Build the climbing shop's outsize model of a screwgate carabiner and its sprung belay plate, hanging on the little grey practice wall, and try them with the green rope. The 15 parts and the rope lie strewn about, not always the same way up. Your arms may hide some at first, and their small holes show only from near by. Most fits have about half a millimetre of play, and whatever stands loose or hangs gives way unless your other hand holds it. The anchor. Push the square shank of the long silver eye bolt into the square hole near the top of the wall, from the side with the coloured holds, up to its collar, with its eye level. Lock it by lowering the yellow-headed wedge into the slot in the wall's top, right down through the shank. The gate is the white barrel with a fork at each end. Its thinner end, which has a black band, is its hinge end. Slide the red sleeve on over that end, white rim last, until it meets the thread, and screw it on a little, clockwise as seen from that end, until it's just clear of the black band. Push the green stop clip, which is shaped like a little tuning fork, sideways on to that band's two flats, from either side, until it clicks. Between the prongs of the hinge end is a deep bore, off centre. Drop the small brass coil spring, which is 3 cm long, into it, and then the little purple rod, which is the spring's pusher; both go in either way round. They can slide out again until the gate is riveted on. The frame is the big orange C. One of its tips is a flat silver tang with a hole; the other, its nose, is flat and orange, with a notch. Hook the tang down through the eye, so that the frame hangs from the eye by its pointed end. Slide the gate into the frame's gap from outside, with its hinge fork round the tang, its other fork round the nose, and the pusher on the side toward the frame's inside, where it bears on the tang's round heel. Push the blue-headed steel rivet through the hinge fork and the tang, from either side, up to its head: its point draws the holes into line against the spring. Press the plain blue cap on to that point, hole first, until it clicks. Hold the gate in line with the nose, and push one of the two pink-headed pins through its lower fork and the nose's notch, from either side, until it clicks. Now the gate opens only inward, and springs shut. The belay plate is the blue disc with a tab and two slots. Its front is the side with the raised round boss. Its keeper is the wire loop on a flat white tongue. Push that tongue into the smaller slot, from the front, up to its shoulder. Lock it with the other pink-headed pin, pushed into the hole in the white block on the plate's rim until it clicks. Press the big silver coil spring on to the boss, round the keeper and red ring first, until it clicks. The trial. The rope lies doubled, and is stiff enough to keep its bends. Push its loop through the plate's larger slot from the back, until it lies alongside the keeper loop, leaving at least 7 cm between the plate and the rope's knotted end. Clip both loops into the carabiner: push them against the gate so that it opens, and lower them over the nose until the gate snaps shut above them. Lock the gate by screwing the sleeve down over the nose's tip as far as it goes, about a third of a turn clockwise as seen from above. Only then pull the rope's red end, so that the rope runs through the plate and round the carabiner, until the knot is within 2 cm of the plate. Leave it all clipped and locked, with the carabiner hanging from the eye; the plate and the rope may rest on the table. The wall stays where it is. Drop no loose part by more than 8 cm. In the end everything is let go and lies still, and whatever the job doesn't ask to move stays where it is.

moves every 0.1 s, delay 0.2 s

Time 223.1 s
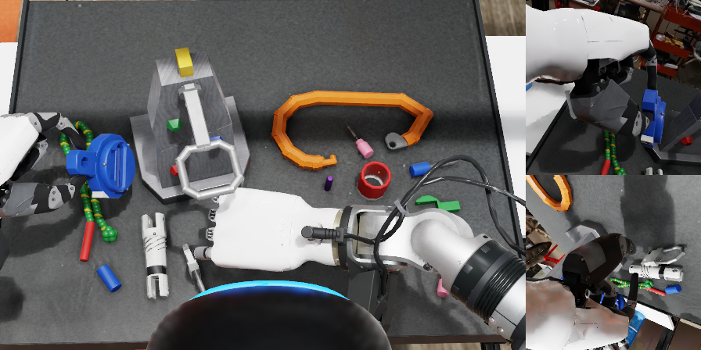C565 R498694314470594515404471496029e568644281 L460676335577560523501536407025e441656259

R489508498508485487500 L492494504
R490507499507487489500 L492494504
R493506500506490490500 L492494504
R496503502504494494500 L492494504
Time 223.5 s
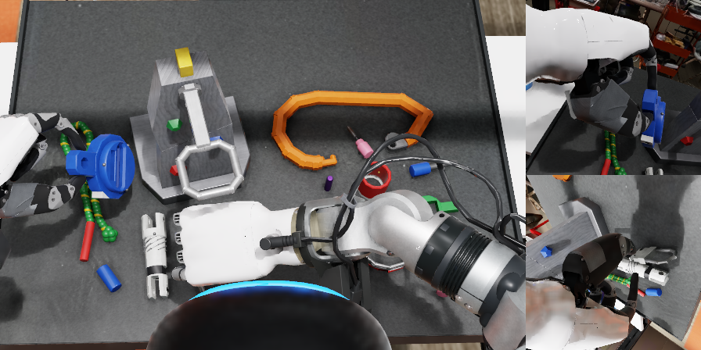C565 R494696312481596520404486475029e562643286 L460676335577560523501535407025e441656259

R496502502503495494500 L492494504
R495502502504494494500 L492494504
R493502502505492493500 L493495504
R494502502505493493500 L495497503
